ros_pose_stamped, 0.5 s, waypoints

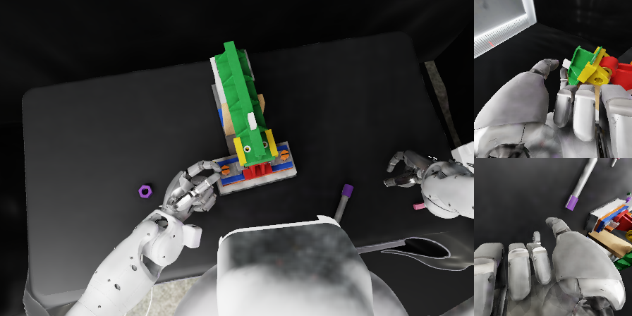R 331 -385 48, -13 37 -92, -74 58 34, 29, tips -44 -77 196, -41 -116 197, -23 -78 94, -2 -80 88, 17 -86 79. L 364 71 251, 16 -86 48, 71 -24 -67, 11, tips -47 86 187, -47 106 188, -27 82 91, -7 83 86, 12 89 76. Camera 188 52 1101, 23 -3 -97, -13 -99 0
right_pose: {position: {x: 0.3312, y: -0.3851, z: 0.0484}, orientation: {x: -0.412, y: 0.889, z: 0.200, w: 0.022}}
right_gripper: {position: 0.0294}
right_thumb: {thumb_x: -0.0442, thumb_y: -0.0771, thumb_z: 0.1960}
right_index: {index_x: -0.0414, index_y: -0.1163, index_z: 0.1965}
right_middle: {middle_x: -0.0225, middle_y: -0.0785, middle_z: 0.0941}
right_ring: {ring_x: -0.0023, ring_y: -0.0800, ring_z: 0.0883}
right_little: {little_x: 0.0167, little_y: -0.0856, little_z: 0.0787}
left_pose: {position: {x: 0.3639, y: 0.0706, z: 0.2508}, orientation: {x: 0.133, y: 0.492, z: -0.776, w: 0.370}}
left_gripper: {position: 0.0105}
left_thumb: {thumb_x: -0.0475, thumb_y: 0.0862, thumb_z: 0.1866}
left_index: {index_x: -0.0473, index_y: 0.1055, index_z: 0.1876}
left_middle: {middle_x: -0.0273, middle_y: 0.0818, middle_z: 0.0908}
left_ring: {ring_x: -0.0073, ring_y: 0.0832, ring_z: 0.0861}
left_little: {little_x: 0.0121, little_y: 0.0886, little_z: 0.0760}

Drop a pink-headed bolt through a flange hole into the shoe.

right_pose: {position: {x: 0.2841, y: -0.4491, z: 0.0407}, orientation: {x: -0.628, y: 0.777, z: 0.043, w: 0.004}}
right_gripper: {position: 0.0282}
right_index: {index_x: -0.0415, index_y: -0.1164, index_z: 0.1965}
right_middle: {middle_x: -0.0225, middle_y: -0.0784, middle_z: 0.0942}
right_ring: {ring_x: -0.0023, ring_y: -0.0799, ring_z: 0.0884}
left_pose: {position: {x: 0.3639, y: 0.0706, z: 0.2509}, orientation: {x: 0.133, y: 0.493, z: -0.776, w: 0.370}}
left_gripper: {position: 0.0114}
left_thumb: {thumb_x: -0.0474, thumb_y: 0.0865, thumb_z: 0.1864}
